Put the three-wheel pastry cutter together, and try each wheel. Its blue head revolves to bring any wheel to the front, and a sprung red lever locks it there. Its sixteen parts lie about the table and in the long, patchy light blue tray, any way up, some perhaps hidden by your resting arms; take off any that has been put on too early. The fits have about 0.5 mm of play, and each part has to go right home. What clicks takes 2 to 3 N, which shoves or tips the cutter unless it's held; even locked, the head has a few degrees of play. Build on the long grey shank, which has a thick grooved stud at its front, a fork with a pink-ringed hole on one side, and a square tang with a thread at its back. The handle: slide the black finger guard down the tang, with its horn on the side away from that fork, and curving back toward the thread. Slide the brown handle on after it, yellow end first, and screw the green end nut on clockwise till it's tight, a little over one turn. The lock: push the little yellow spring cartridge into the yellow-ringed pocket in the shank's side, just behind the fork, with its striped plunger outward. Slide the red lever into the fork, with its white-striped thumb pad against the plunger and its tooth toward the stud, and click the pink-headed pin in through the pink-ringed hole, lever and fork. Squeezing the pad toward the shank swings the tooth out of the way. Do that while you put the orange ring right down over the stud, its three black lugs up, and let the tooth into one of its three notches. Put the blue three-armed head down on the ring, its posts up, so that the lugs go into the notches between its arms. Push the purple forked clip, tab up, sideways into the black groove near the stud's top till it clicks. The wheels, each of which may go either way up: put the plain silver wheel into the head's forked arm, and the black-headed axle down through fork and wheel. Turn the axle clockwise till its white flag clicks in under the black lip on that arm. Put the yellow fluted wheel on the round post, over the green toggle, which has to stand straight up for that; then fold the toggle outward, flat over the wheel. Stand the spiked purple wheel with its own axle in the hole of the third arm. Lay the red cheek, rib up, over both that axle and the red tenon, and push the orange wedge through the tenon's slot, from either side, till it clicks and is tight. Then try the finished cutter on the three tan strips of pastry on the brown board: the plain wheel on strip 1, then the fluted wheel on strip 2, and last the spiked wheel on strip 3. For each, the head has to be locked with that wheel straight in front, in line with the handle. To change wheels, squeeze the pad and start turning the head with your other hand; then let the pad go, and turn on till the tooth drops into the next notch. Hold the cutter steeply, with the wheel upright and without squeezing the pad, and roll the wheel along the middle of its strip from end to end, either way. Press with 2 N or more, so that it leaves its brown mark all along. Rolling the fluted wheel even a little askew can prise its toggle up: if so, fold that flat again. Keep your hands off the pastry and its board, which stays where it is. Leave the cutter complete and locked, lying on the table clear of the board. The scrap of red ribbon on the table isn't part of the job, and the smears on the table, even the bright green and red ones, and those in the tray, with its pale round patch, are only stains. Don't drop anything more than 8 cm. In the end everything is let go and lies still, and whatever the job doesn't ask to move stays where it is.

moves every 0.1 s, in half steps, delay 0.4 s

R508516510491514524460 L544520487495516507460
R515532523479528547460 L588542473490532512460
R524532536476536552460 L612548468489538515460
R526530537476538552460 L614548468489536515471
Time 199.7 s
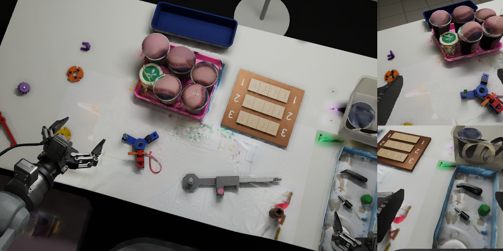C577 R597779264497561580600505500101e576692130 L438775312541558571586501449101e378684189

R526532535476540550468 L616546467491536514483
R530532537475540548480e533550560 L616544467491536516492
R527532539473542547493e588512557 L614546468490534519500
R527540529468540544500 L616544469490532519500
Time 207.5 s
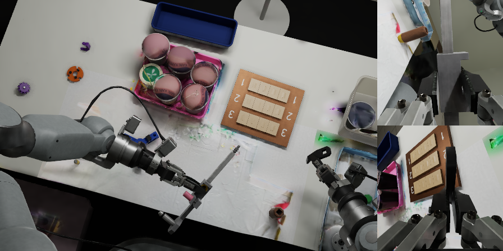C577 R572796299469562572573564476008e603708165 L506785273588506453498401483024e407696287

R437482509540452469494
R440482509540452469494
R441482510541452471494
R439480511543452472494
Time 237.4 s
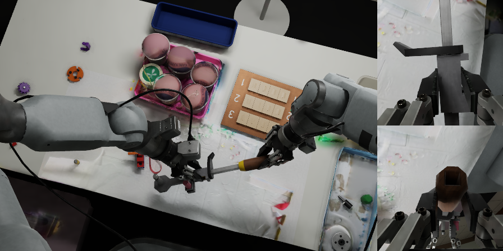C577 R541790293459585467505466406028e606659267 L506804286554579472504464407024e402681294

R487502497
R487502497
R485504495
R485504495
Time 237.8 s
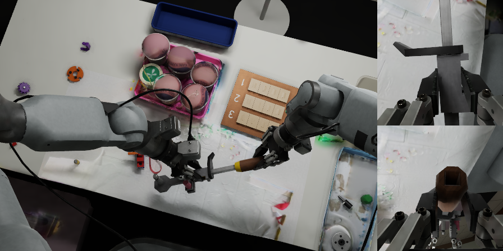C577 R538791293459585467505466406028e605660268 L506804286554579472504464407024e402681294

R487504495
R485504495
R485504495
R485502495
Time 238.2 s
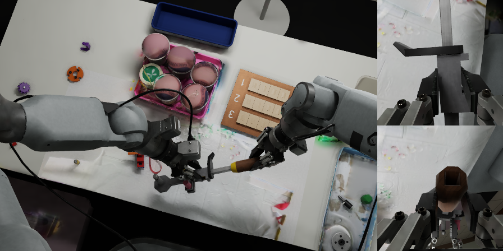C577 R536792292459585467505466406028e604661269 L506804286554579472504464407024e402681294

R485504495
R485502495
R485502495
R485504495
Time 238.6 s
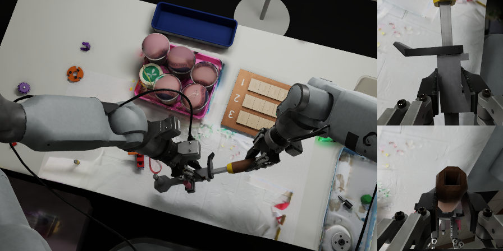C577 R533793292459585467505466406028e603662270 L506804286554579472504464407024e402681294

R485504495
R485502495
R485502495
R485502495
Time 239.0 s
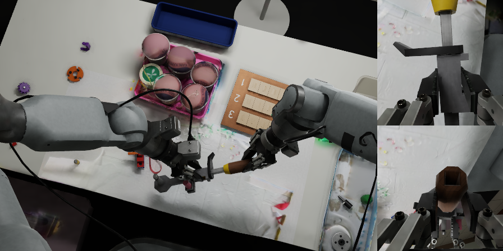C577 R531793291459585467505466406028e602663270 L506804286554579472504464407024e402681294

R485504495
R482504494
R485502495
R485502495
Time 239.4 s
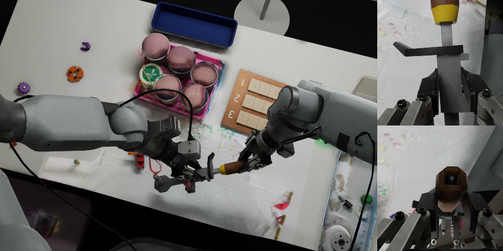C577 R529794291459585467505466406028e601663271 L506804286554579472504464407024e402681294

R482504494
R482502494
R487502495
R489500496
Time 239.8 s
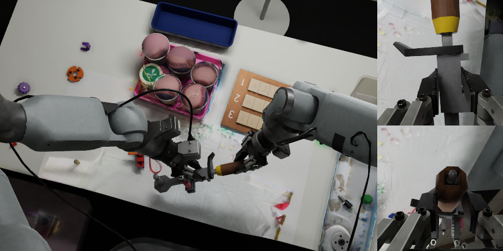C577 R526795290459585467505466406028e600665271 L506804286554579472504464407024e402681294

R489500494
R487500495
R489500494
R491500496
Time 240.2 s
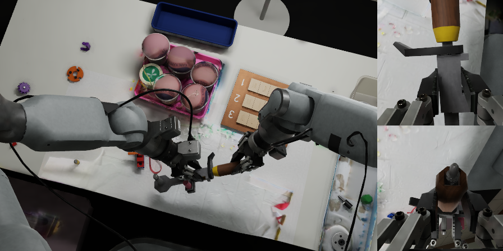C577 R525796290459585467505466406028e599665272 L506804285554579472504464407024e402681294

R493498495
R493498495
R495498497
R495498497
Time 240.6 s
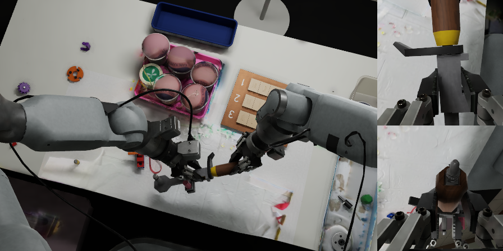C577 R524796290459585467505466406028e598666272 L506804286554579472504464407024e402681294

R495498497
R495498497
R495498497
R495498497
R495498497
R495498497
R495498497500500502514
R495498497500500502510
R495498497500500500509
R506502501
R507504503
R507502503
R507502503
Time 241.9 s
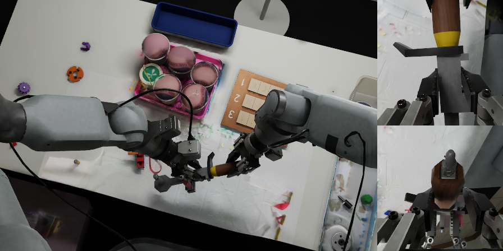C577 R522795289458585467505466406037e598666272 L506804286554579472505464407024e402681294

R507502503
R507502505
R507502505
R507502503
R507502503
R507502505
R507502505
R507502505
R507502505
R507502505
R507502503
R507502503
R505502503
R505502503
R504502501
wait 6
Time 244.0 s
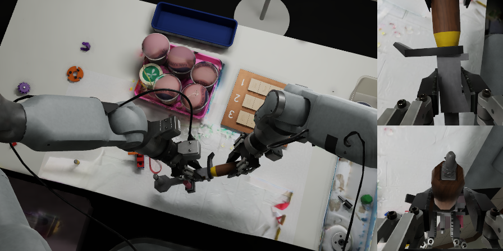C577 R523796289459585467505466406037e598666272 L506804286554579472505464407024e402681294

hold
R517468515
R534436525500502500500
R554452523493526487500
R562484505487546476500
R570508483482558473500 L502496508507506492490
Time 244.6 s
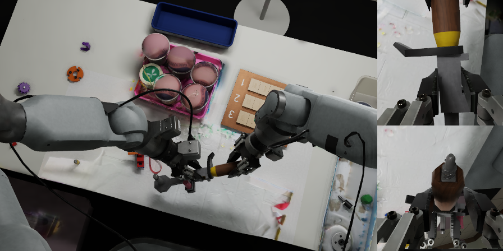C577 R525792290459585467505466406037e601663271 L507804285554579472504464407024e402681294

R572514483482564471500 L505492513514514487490
R572520481481566469500 L508484527530526475490
R567520480482564471500e532504467 L512478538544534464490
R569520479484566475500e522486479 L511476543547534461490
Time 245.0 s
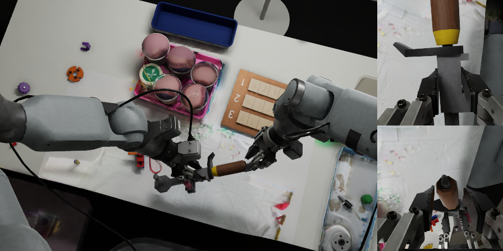C577 R537789292463588471473460412037e607659267 L507804286555579472502466406024e401680294

R576522482486568472500 L511480543549534463490
R584522480486568472500 L511480543552532464490e486516483
R579522479486568474500e518486480 L511480541554530464490e488522480
R580522481488570474500e518486480 L506488527530514479490
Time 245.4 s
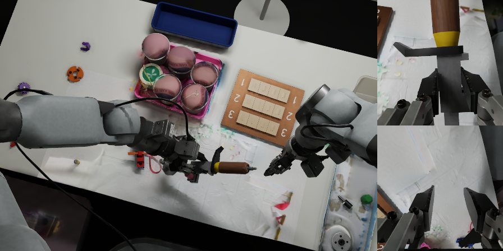C577 R551793289469592477428461442037e614659260 L510799293568571479475496403024e400680293

R581522485491570475500 L500498510507502494490
R580522483491570477500
R580522481493572477500e520496471
R578524481495572478500e522500467
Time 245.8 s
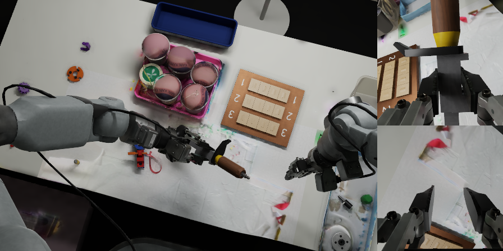C577 R568798285477596482404475490037e618657255 L513796300579560486460533415024e398682291

R580522481496572480500
R578524483496574482500
R580524483496574482500
R579524485501574484500
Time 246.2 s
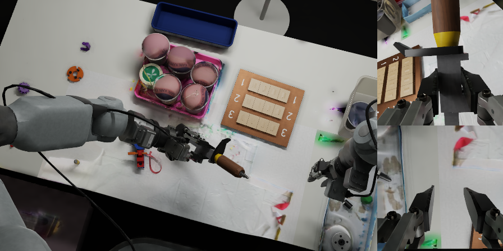C577 R585802281485598488412492547037e623656248 L513796300579560486460533414024e398682290

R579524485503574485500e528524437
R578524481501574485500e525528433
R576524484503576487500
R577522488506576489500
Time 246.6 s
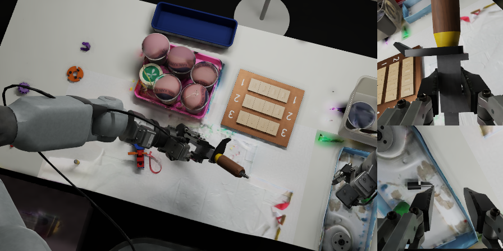C577 R599806279491599492443501582037e628658239 L513796300579560486460533414024e398682290

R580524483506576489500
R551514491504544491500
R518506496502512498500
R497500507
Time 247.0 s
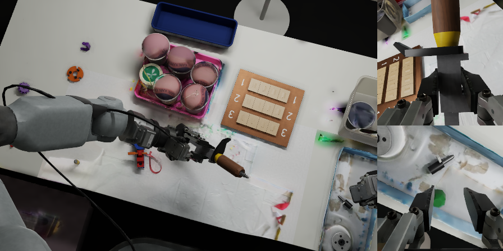C577 R615811275498600497493503600037e632662229 L513796300579560486460533414024e398682290

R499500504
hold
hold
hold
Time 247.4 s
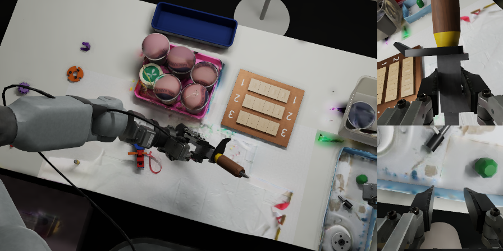C577 R621812274501600499512501599037e633663225 L513796300579560486460533414024e398682290

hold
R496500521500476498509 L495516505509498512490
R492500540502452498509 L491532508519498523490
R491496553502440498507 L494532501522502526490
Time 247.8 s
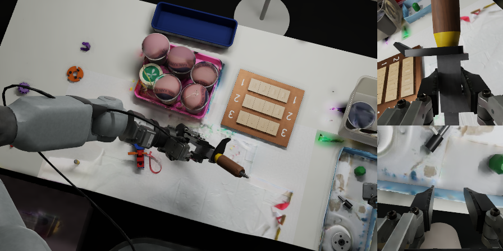C577 R621812274500600499512501599037e632663226 L513796300579560486460533414024e398682290

R496496548501442496500 L497534497520502526490
R496498548499442496500 L503518495511502514490
R494498548500440498500e483506536 L508500490
R499498551501442496500e482508532 L503498497
R496498550501444496500
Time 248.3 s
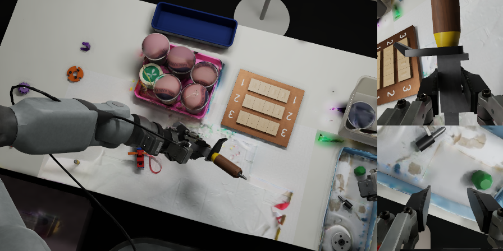C577 R619812282502600500474500597046e630663233 L509804303566575498455538419024e399681291

R492500530500466498500
R502498510500490498500
R508500498
R504498499
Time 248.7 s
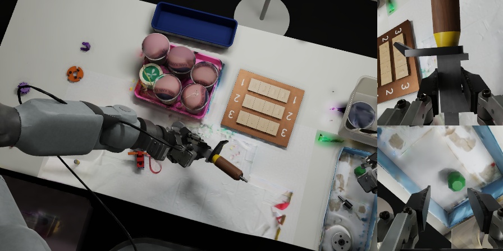C577 R616812293503600502435501576046e627664240 L510804302566575498454538420024e400681292

hold
hold
hold
hold
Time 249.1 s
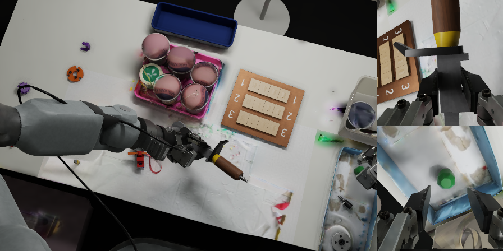C577 R617812293504600502433501574046e625665243 L511804302566575498454538420024e400681292

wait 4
R502520500500502502500
R504536499
R503542497
R500528500
R498522502
R498520502
R498520502
R498518502502502502500
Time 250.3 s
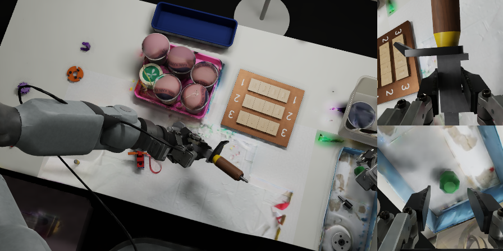C577 R618818293504600502433501574046e623668244 L511804302566575498454538420024e400681292

R498516502
R500516502
R499514504
R497512505
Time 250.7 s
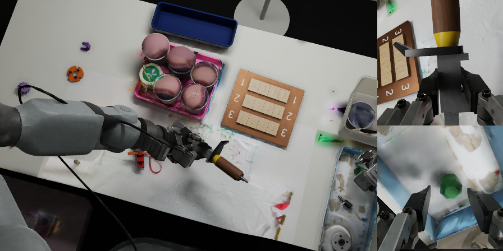C577 R618822293503600502433500575046e622671245 L511804302566575498454538420024e400681292

R497506503500502500460
R497502503500502500460
R498502502500500500465
R498502502500500500476
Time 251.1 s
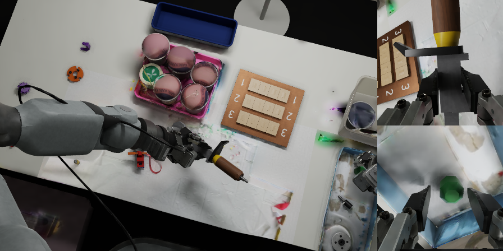C577 R618824293503600502434500575046e621672246 L511804302566575498454538420024e400681292

R498502502500500500476
R498502500500500500476
hold
hold
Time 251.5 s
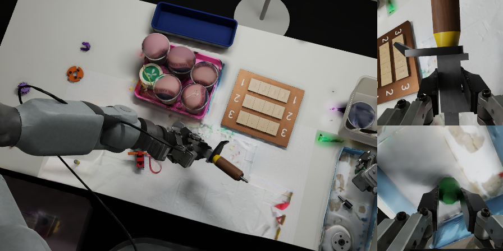C577 R618824293503600502434501575026e621672246 L511804302566575498454538420024e400681292

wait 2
R498462500
R498424500
R485412507513492505490
R464424506522482510490
R434450485534468515490
R409464487549456518490e541482395
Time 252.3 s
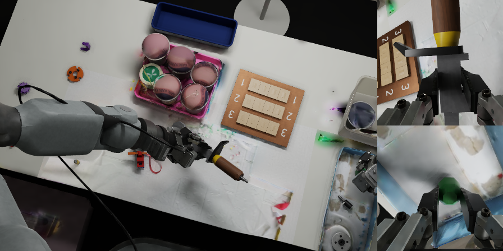C577 R618818292504600501434502575026e624668242 L511804302566575498454538420024e400681292

R396472473551452520490e533496397
R393472469549454518490
R393470476548452514490
R396472471550450512490
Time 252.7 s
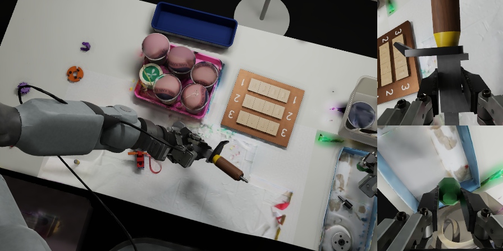C577 R609806294493596527420479556026e632660229 L511804302566575498454538420024e400681292

R398474471550450512490
R404476469549452510490
R408476472549454508490e492544493
R408478472549452510490e489554496
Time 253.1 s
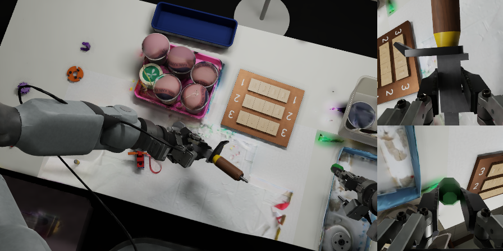C577 R586799290466575556410456505026e635662216 L511804302566575498454538420024e400681292

R413476477552454512490
R417478483553454511490
R454492487530474506490
R496504499509496502490e496524480
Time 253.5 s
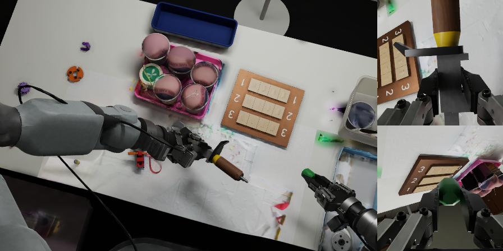C577 R569793285443553563418455463026e634668215 L511804302566575498454538420024e400681292

R505500503e499506488
hold
hold
hold
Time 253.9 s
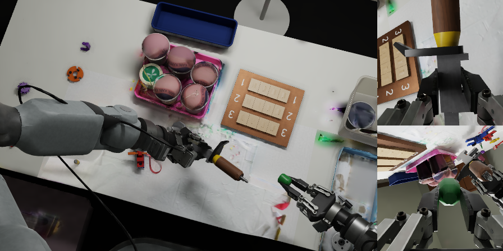C577 R558791283428534560430463438026e631678215 L511804302566575498454538420024e400681292

R476492491
R451482480
R442480476e504500469
R449482480e502504463
R459484488498502500490
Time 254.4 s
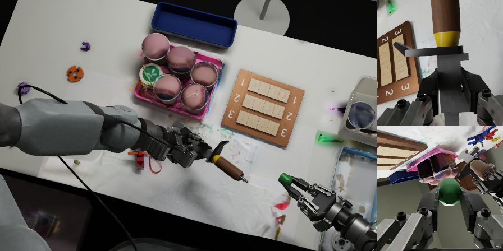C577 R557791283429535561430464439026e631678213 L511804302566575498454538420024e400681292

R461486488
R467486491
R478494492e499508474
R480496494e498512470
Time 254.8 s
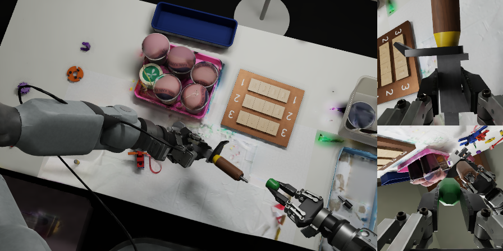C577 R547788279429535560430463439026e632679209 L511804302566575498454538420024e400681292

R485496497
R484494499
R484498499
R480498500
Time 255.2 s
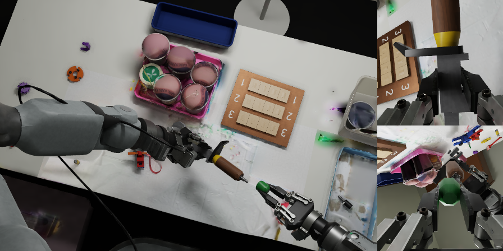C577 R543787277428536560430463439026e632679206 L511804302566575498454538420024e400681292

R482498500e496512482
R487496499e498508480
R496496499
hold
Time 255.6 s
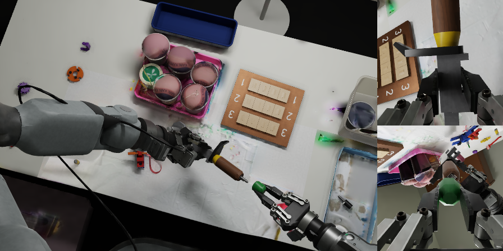C577 R540786277429535561430463439026e631681204 L510804302566575498454538420024e400681292

hold
hold
hold
hold
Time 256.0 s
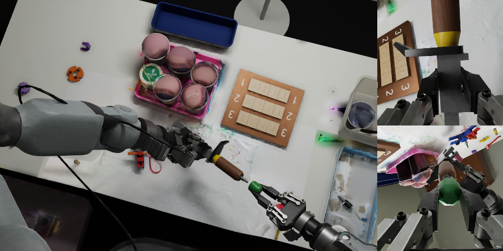C577 R538786277428535560430463439026e631682203 L510804302566575498454538420024e400681292

hold
R499502504502502502490
R497504507
R493506508
R494506509502502502490e494516489
R494504509e493518485
R493508506
R493506508
